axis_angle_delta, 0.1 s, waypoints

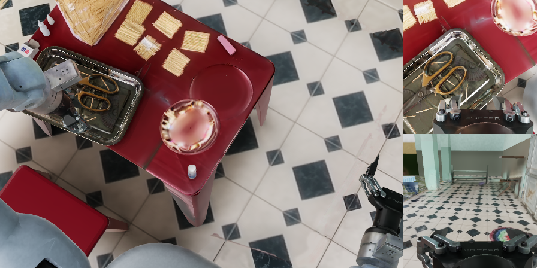R 547 -221 158, 96 11 -24, 12 -99 2, 103. L 289 449 87, 17 -11 -98, -54 -84 0, 58. Camera 122 26 1210, 23 14 -96, 52 -85 0

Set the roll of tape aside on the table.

left position: -0.4 3.8 -1.3; rotation: 0.35 0.46 0.82 0.4; gripper: 5.8
